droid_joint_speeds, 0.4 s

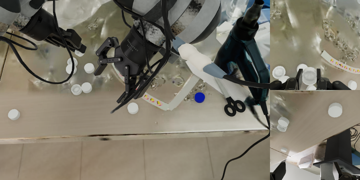R joints 40 14 7 -129 72 137 37, 300 122 127, -31 64 -70, -79 -59 -19, 87. L joints 11 3 -24 -146 -52 148 57, 451 213 100, 6 -47 -88, -44 -81 40, 29. Camera -17 8 700, 47 7 -88, -3 -99 -10

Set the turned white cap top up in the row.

[-0.09, -0.03, 0.06, -0.16, 1.06, -0.21, -1.10, 0.03, 0.13, -0.12, 0.29, -0.21, -0.50, -0.71, 0.89, 1.00]
